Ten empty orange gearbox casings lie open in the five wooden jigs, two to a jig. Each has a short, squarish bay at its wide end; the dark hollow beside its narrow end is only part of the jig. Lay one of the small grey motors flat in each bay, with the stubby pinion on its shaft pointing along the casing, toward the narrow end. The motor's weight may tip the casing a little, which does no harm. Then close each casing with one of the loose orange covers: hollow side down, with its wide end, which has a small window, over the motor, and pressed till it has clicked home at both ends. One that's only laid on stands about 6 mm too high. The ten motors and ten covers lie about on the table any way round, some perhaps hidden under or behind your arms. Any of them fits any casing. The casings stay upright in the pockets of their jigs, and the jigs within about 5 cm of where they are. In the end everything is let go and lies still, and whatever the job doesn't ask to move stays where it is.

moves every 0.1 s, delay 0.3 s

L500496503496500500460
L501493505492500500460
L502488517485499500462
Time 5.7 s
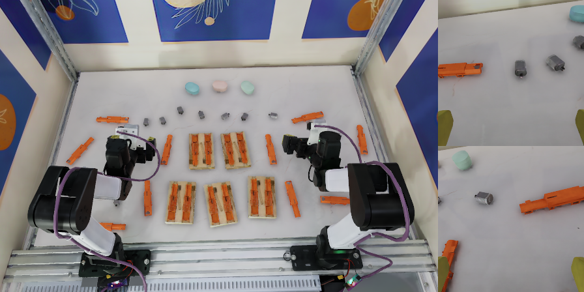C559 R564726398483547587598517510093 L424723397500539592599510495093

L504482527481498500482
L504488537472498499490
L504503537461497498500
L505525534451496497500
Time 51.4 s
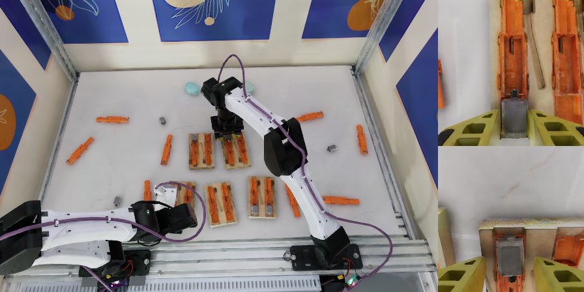C559 R502735402503600500599497513036 L457734332504587549600499493019

R500502500499500499474 L499501500500500501518
R500501500500500499486 L500500500500500500513
R500500500500500500492
R501500500500500500492
R501500500500500500492
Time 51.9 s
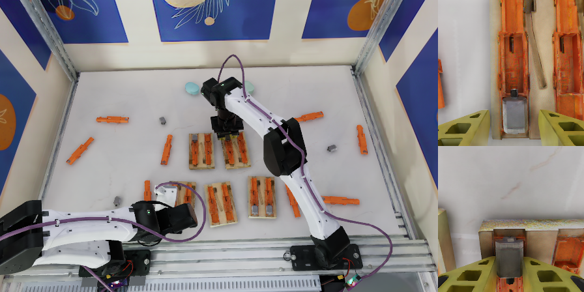C559 R502736402503600500599497513019 L457734332503587549600500493035

L503494501501500497500
L505489502502500494500
R500494500 L505479502502500494500
R500488500502500501490 L505470502502500494500
R500475500504500502490 L492462504499501498500
R500463501506501503490 L480457508497501500500
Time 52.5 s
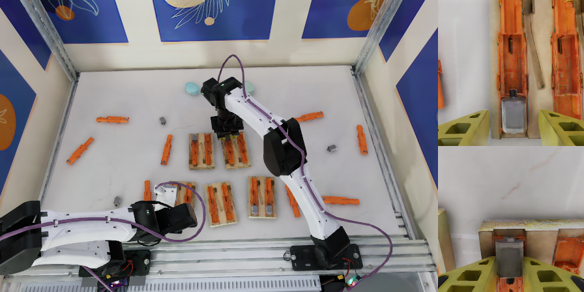C559 R502736402503600500599497513019 L458733332506586550600497493035

R500459501516502504490 L455466512494503503500
R500454500526504506490 L437480512491507505500
R499459504535505507490 L426493511489511507500
R490465515542505510490 L427500508487517507500
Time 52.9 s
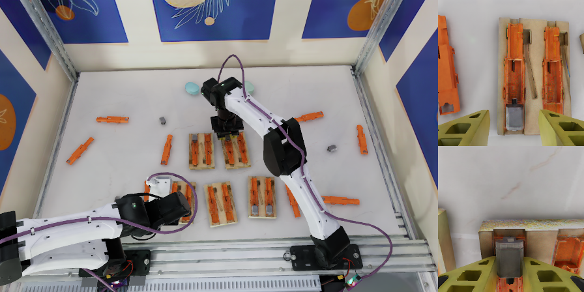C559 R503736401503600500599497513019 L454723336508585552600493498035

R484479525536504510490 L439509505486523506500
R484487528527504509490 L452513507487527503500
R485486529520504508490 L475520509491529500500
R489486522515504506490 L490523514497528498500
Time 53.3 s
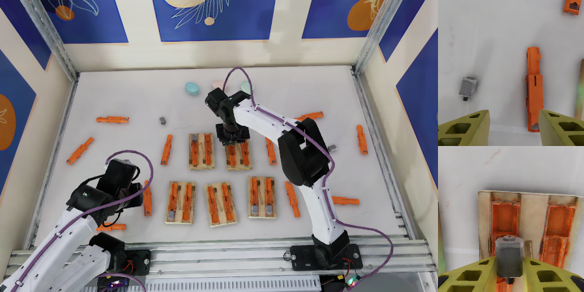C559 R506733394502598521599496512019 L420719344493590543599501514035

R493486516512504504490 L503520518504523497500
R494488512510503504490 L507517517507516496500
R496487510509503503490 L508510517509511496500
R497487508507502502490 L508507517509508496500
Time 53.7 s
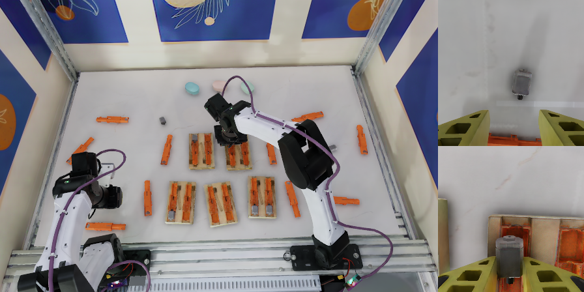C559 R504735399498595530599499510019 L410729342497596527600504497035

R498487506506502502490 L508505515508506496500
R498487505506502502490 L508503514507505496500
R498487505506502502490 L508500513506504496500
R498487505506502502490 L508498512506504496500
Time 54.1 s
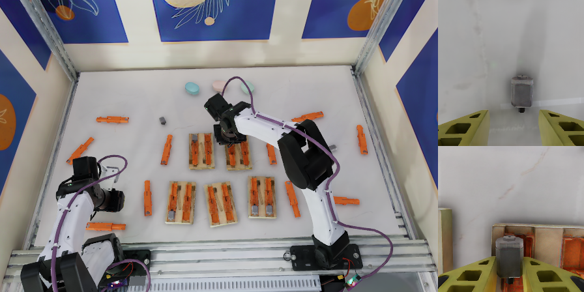C559 R503735400497595532600500510019 L410734343499596529599504490035

R498487505506502501490 L508497511505504495500
R498487505505502501490 L508497510505503495500
R498487505505501501490 L509497509505504495500
R498488503503501502490 L508496510505504496500
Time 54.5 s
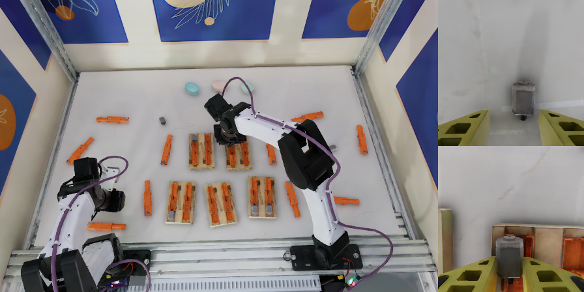C559 R503735400497594533600500509019 L410735344498595531599505490035

R498490502 L507497508504503496500
R498494500 L505498506503502497500
R498499499 L503499503
L502499501
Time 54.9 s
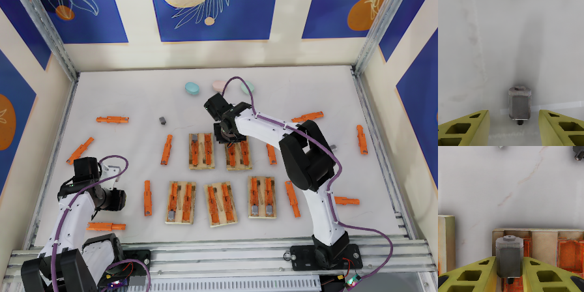C559 R503732402497593537600500507019 L411734346501594533599503488035

hold
hold
hold
hold
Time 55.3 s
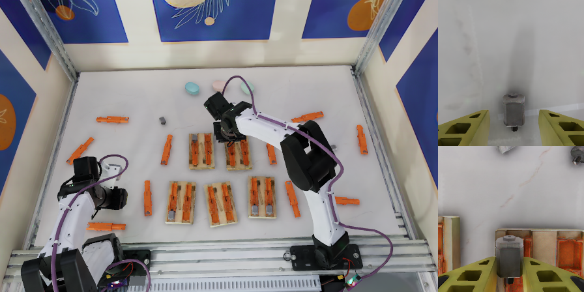C559 R503732402497593538600501507019 L413734347504594535599501487035

R503500498499501500490 L499506498
R505500496499503500490 L499511497
R506500496499503500490 L499511497
R506502496 L498509500
R505502497 L497507503
R504502498 L497507502
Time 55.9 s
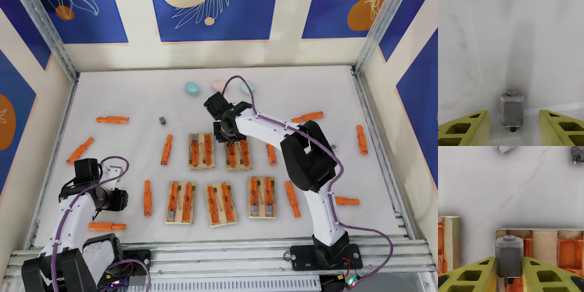C559 R503732401497593537600501506019 L413737345504594533599500487035

R504504498499501499490 L498505502
R504507498 L498502502
R505509498498500498490 L499501502
R505511497497500498490
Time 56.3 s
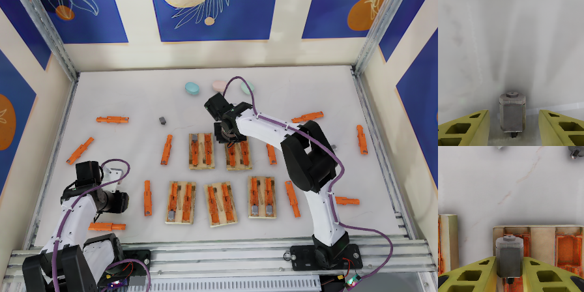C559 R503732401497593537600501505019 L413739345504594534599501487035

R504510498
R504509498
R504509498
R504509498
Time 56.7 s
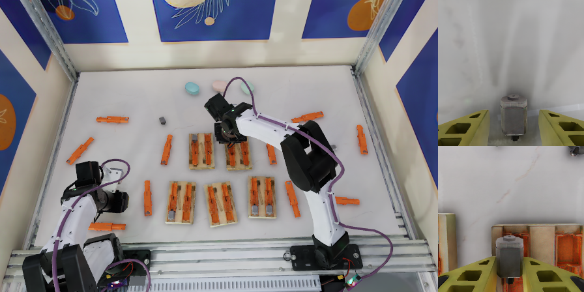C559 R504733401497593537600501505019 L412739346504594535599501487035

R504509498
R504510498
R504509498
R504509498
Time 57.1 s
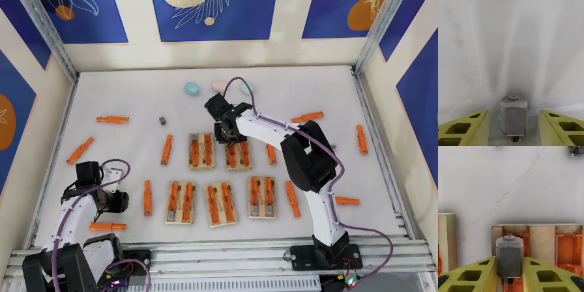C559 R504733401498593537600501505019 L412739346504594535599501487035

R503509498
R503509498
R503509498
R502508498
R501505498
R501503498
R501501498
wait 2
